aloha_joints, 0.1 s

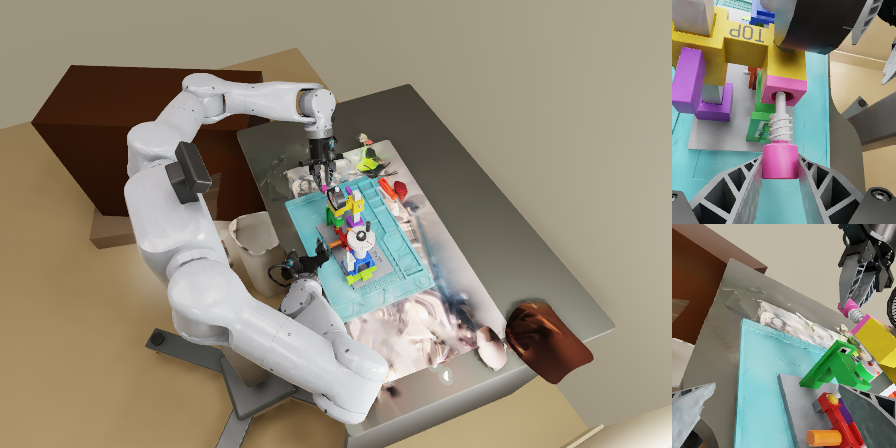R joints -13 -37 -48 -123 23 -10 -29, 273 32 101, 39 86 -31, 85 -21 48, 81. L joints 22 -34 -13 -81 -30 25 -80, 400 177 136, -18 -56 -81, -97 -4 24, 21. Camera 68 -577 1118, 26 51 -82, 89 -45 0
[0.377, -0.587, -0.226, -1.414, -0.527, 0.428, -1.388, 0.26, -0.219, -0.651, -0.840, -2.145, 0.402, -0.167, -0.513, 0.98]

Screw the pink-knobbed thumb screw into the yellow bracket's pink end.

[0.340, -0.590, -0.174, -1.425, -0.553, 0.432, -1.364, 0.07, -0.219, -0.651, -0.840, -2.145, 0.402, -0.167, -0.513, 1.00]
